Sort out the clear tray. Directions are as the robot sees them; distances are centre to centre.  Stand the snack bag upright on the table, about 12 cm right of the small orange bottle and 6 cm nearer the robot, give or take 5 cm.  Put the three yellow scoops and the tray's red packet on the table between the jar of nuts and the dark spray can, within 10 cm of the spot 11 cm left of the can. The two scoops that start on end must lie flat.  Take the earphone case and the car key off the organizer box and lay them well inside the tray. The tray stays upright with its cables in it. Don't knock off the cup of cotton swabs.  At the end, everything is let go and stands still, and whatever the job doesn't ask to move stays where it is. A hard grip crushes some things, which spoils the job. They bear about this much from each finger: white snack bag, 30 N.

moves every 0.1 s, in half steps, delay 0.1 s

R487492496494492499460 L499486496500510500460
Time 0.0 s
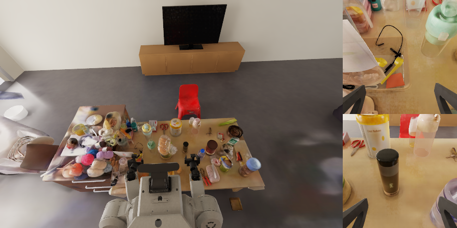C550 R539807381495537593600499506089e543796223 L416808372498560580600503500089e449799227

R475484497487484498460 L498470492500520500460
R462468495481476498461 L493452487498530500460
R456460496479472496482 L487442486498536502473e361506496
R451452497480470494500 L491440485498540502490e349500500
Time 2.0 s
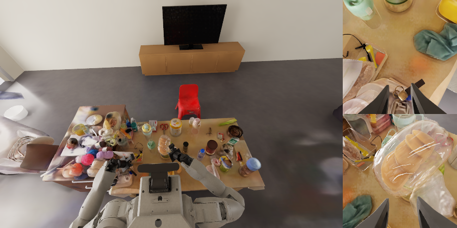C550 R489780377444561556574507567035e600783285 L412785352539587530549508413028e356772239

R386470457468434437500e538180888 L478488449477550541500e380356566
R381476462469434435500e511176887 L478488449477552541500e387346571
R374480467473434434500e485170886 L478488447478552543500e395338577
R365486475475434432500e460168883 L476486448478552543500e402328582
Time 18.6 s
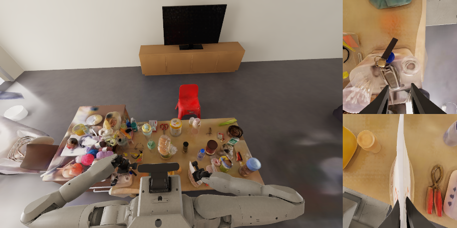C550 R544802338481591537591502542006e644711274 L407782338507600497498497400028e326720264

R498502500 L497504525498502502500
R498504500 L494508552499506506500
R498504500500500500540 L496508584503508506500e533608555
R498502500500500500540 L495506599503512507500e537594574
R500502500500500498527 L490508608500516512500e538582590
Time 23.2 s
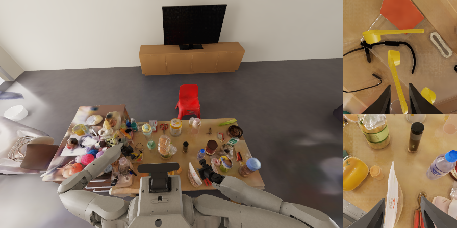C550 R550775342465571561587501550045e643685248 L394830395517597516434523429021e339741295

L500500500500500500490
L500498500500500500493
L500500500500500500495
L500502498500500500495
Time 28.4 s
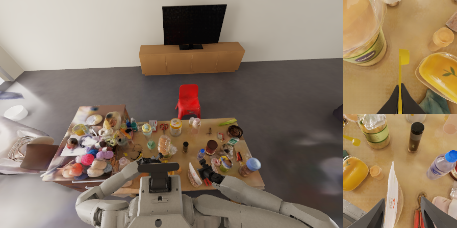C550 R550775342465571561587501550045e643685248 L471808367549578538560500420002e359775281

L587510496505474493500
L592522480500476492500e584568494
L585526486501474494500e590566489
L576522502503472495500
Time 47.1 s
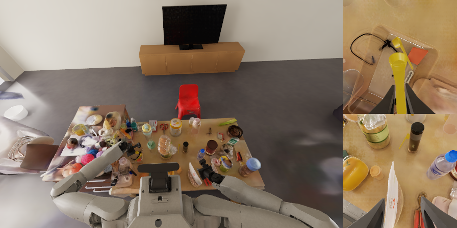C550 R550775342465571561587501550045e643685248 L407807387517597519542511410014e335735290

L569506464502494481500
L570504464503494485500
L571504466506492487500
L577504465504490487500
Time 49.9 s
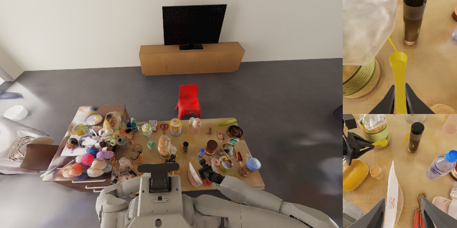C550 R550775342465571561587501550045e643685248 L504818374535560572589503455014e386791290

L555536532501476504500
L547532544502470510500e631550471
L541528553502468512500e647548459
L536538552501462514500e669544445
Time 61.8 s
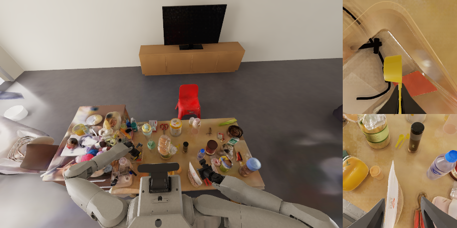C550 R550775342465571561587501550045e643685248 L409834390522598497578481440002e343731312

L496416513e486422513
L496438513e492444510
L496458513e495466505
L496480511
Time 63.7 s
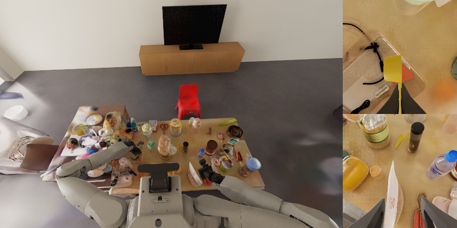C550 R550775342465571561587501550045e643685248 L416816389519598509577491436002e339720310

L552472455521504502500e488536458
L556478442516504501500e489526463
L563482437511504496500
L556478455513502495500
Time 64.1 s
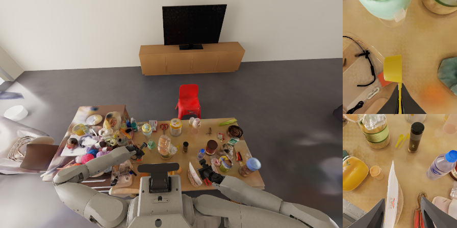C550 R550775342465571561587501550045e643685248 L426810381518596522575501434002e337725303

L555470467513504495500
L557468469511504492500
L559472468510504490500
L561476468508504490500
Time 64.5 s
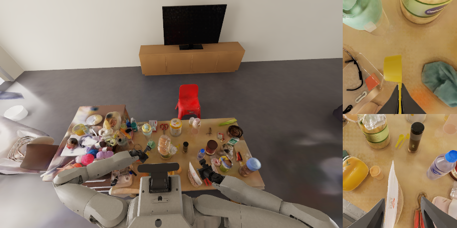C550 R550775342465571561587501550045e643685248 L437805374522593531574505433002e337727302

L563478466506506491500e509524502
L566476471506506491500e512526508
L567482469504506489500
L569488464502508489500
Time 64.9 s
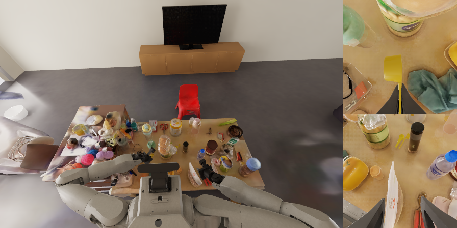C550 R550775342465571561587501550045e643685248 L449800369529589535572504431002e338730303

L568480475504508489500
L571480476504506489500
L571480478504506489500
L573482480506506489500
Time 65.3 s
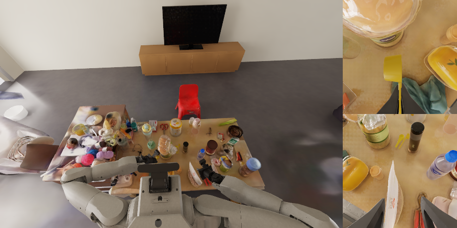C550 R550775342465571561587501550045e643685248 L462797363536586536569501428002e342734307

L574482484506504491500
L575486486506504491500
L579488485506504489500
L577492489506502489500
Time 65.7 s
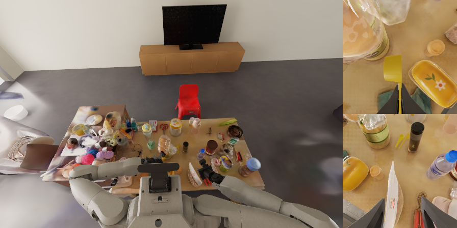C550 R550775342465571561587501550045e643685248 L476794360542582538567500426002e348739314

L578496493508500488500
L577502499510498488500
L576508504510496488500e556564516
L571516511510494488500e556570507
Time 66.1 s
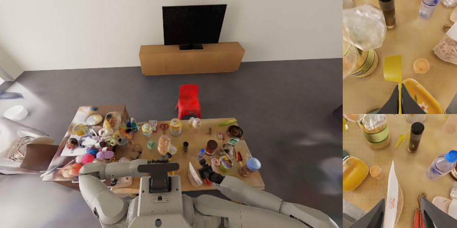C550 R550775342465571561587501550045e643685248 L491793360548576544567500426002e357747320

L571526511510494488500
L566536514508492488500
L562536525510490488500e558568493
L555538532510488490500e556570483
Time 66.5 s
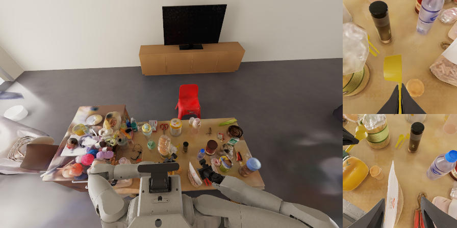C550 R550775342465571561587501550045e643685248 L505798364552566554572500430002e369761321

L550548529508488490500
L546556528505488493500
L541552535505488495500
L535548542504486497500e557556481
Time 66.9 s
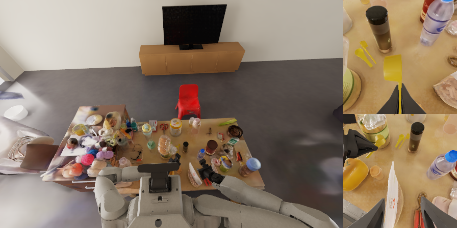C550 R550775342465571561587501550045e643685248 L513807369551561561577500436002e378771319

L531548543502484500500e562560472
L525556534495476507500
L525566522489472514500
L525548522489472514500
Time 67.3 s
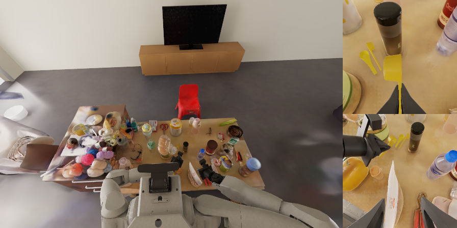C550 R550775342465571561587501550045e643685248 L516816379539562568586503448002e390780315

L522536530490470514500e647624354
L506544533487464519500e688636301
L499576525479458527500e735630271
L483604526473454532500e748610275
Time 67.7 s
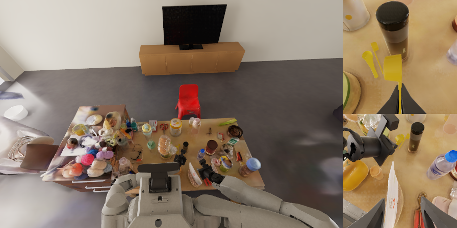C550 R550775342465571561587501550045e643685248 L520818385526565571591508459002e407792305

L470616532472452534500e748588295
L441626530470456534500e710566321
L418636520468462533500e668548345
L427624502470470526500e632532373
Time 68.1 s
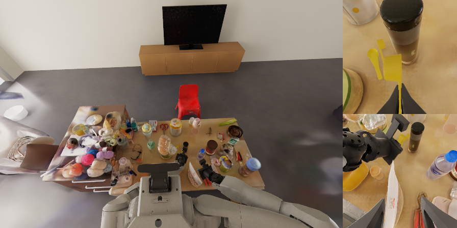C550 R550775342465571561587501550045e643685248 L520822391513568572594514470002e423800291

L442604487475478519500e599520400
L450584481480488514500e557512428
L466556482487496507500
L474532491493500503500
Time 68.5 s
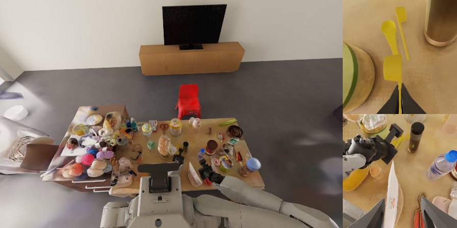C550 R550775342465571561587501550045e643685248 L509840389497578563595522478002e437804276

L471512508
L476514511e502500491
L484516511e508500490
L489516506
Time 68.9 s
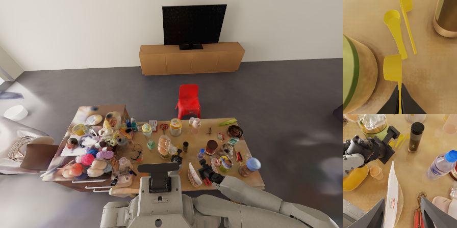C550 R550775342465571561587501550045e643685248 L504841392495577563595523479002e436804275

L500520498
L494516501498502502500
L493516505
L493522503e504500497
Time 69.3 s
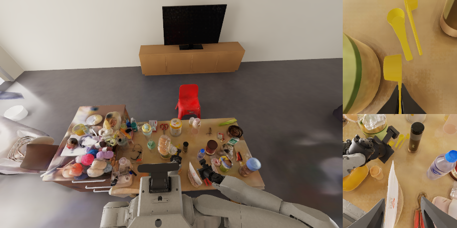C550 R550775342465571561587501550045e643685248 L503843392495577563595524478002e437804274

L490520502e505500495
L493516497
L497514494
L497514494
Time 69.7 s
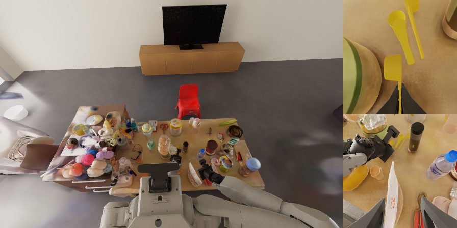C550 R550775342465571561587501550045e643685248 L503843394495577564595524478003e437804274

L497514494
L497514494
L497514494
L497512494
L497510494
L499510494
L499508494
hold
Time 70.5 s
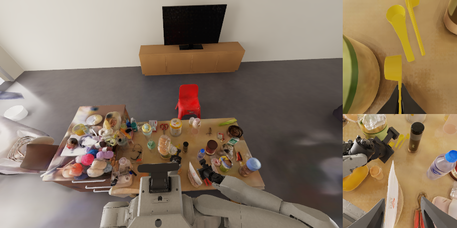C550 R550775342465571561587501550045e643685248 L502845393495578563595524478002e437804274

L500494502
L501494504
L501494504
L501494504500500500514
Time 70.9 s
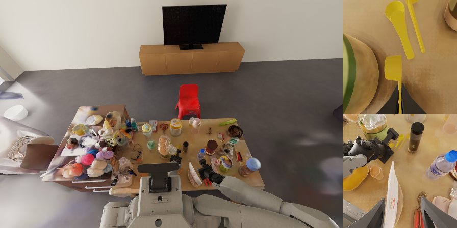C550 R550775342465571561587501550045e643685248 L502846392495578562594524478002e437805274

L501494504500500500514
L501496504502500500510
L499496504
hold
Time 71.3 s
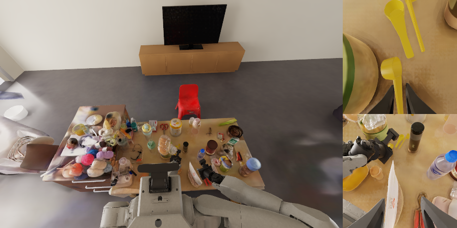C550 R550775342465571561587501550045e643685248 L502846392495578562594524477015e437805274

hold
L518484499502506498500
L536466497503514495500
L558462503507518493500
L565468512509516492500
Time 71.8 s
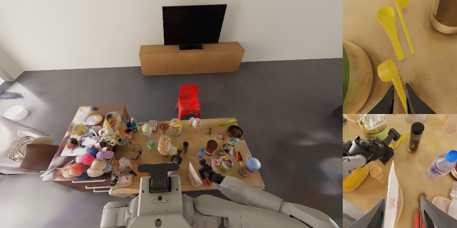C550 R550775342465571561587501550045e643685248 L507843391501578563593522472015e436804275

L562468504509514492500
L555466491508514490500
L541456472509516484500
L527448458510518480500
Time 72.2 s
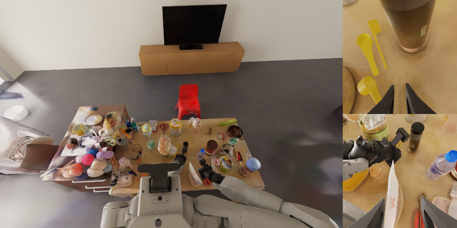C550 R550775342465571561587501550045e643685248 L520836391514574566591517463015e434804278

L499452453510518480500
L485458452510518480500
L476460450508518480500
L475458446507518482500e400488489
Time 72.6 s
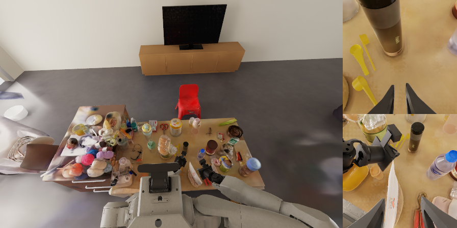C550 R550775342465571561587501550045e643685248 L521825382534565568587506452015e422804275

L469456447502516491500e411486495
L462458452500514500500
L451454467499510504500
L452456464494510503500
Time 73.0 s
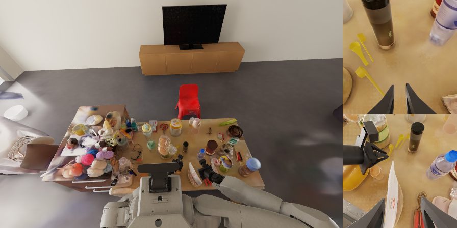C550 R550775342465571561587501550045e643685248 L515815371545562564581502442015e404801273

L447464467489512506500e426476518
L439472471487514509500e416468530
L429472489490516512495
L420470505494514511495
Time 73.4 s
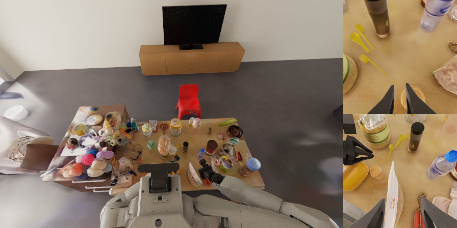C550 R550775342465571561587501550045e643685248 L506811364548569554576498435014e392797276

L423478505490514512500
L418482508491516516500e376398597
L411484515491516516500e380386594
L402482521491516518500e381374590
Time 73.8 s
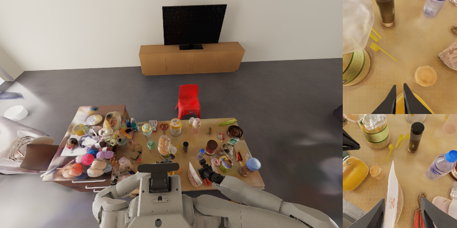C550 R550775342465571561587501550045e643685248 L495808363548576544569498428010e375785287

L395482524491518518500e383366578
L387484526489518518500e389360566
L382486531492518520500e397358557
L378486534492516520500e404358549
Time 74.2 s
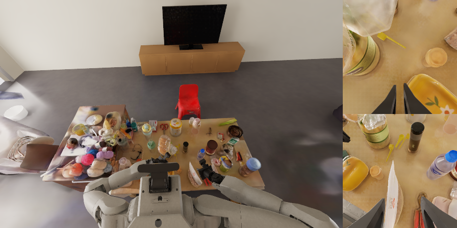C550 R550775342465571561587501550045e643685248 L481807365546582534561499421010e359768298

L377490538492516522500e414360541
L375492540494516523500e421362534
L372494543494516523500e430366528
L368496546497518525500e437372522
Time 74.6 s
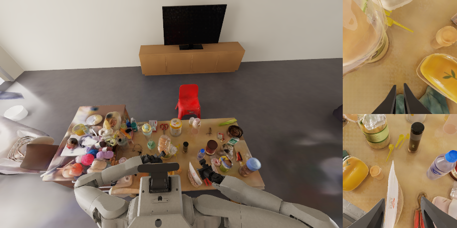C550 R550775342465571561587501550045e643685248 L469807367542587527554500416010e350752304

L367496550497518525500e444378517
L365498550497518527500e450384514
L367500552499520527500e457394510
L369502552499520527500e464406505
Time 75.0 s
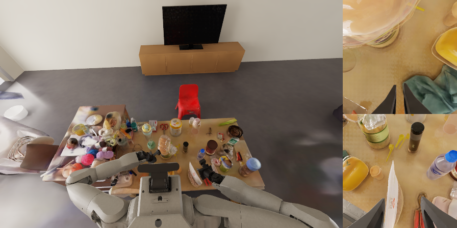C550 R550775342465571561587501550045e643685248 L457808370536591522547503412010e344740306

L372506553497520525500e470420504
L378508554496520523500e478434502
L390512552494520522500e487452507
L409516548493518518500
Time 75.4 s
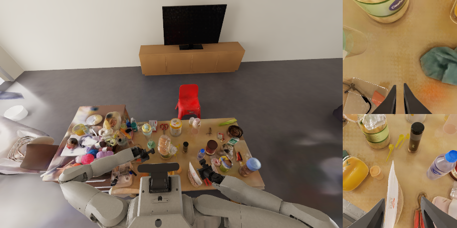C550 R550775342465571561587501550045e643685248 L438811376526596513534504406010e340729307

L432524540490516512500
L446532529486518511500
L452536528484518511500e519518523
L457536529484518511500e522532520
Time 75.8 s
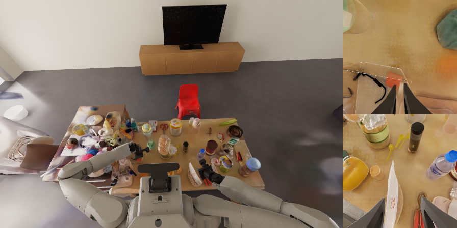C550 R550775342465571561587501550045e643685248 L423817382518598501521497402010e340725310

L473530517489512506500
L477546498487508507500
L484540491485510505500
L479532508489510506500e518534511
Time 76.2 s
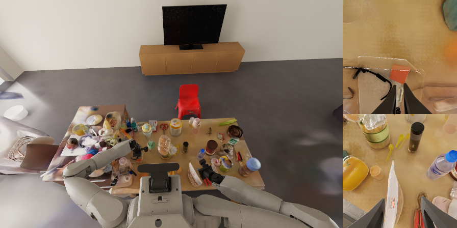C550 R550775342465571561587501550045e643685248 L417823384512599490513489401010e343729314

L487518515493508505500e517538505
L496514509496506503500
L496530489493504503500
L495526485490504502500
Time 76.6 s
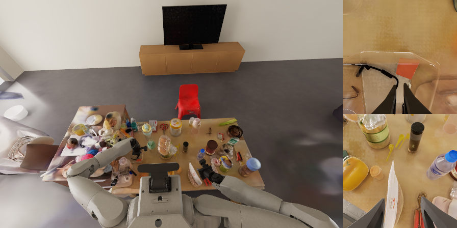C550 R550775342465571561587501550045e643685248 L414826387508599486509486401010e346733315

L495516497494504501500e510526498
L496514503496504503500e510528498
L496518499494504503500
L497526484491506504500
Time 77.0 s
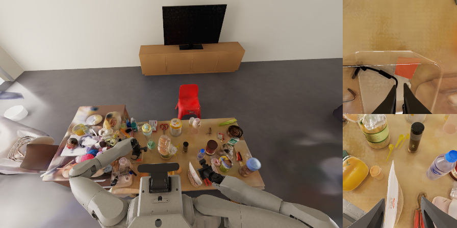C550 R550775342465571561587501550045e643685248 L412828387506598482506482402010e347736316

L498518492496504503500
L500504500e503514495
Le501512496
L500504498
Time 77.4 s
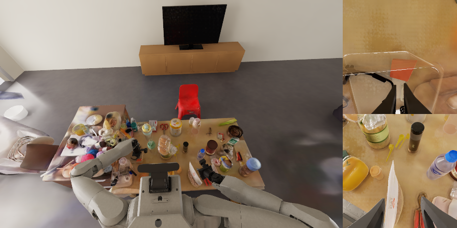C550 R550775342465571561587501550045e643685248 L412830386504598480504480402010e349738316

L500508492
L501504496
hold
hold
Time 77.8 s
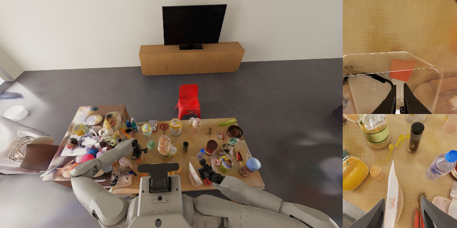C550 R550775342465571561587501550045e643685248 L412831385504598479504479402010e349738316

hold
L499506496498502500513
L501510494496504503513
L498512492494506503508
L502508491496506503500
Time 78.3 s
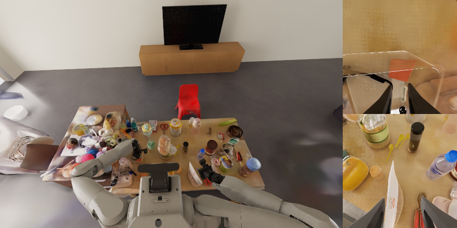C550 R550775342465571561587501550045e643685248 L412832384503597478503477403021e349739316

L503506493496504503500
L501508494496506503500e508516498
L501510494494506503500e510520498
L503512493
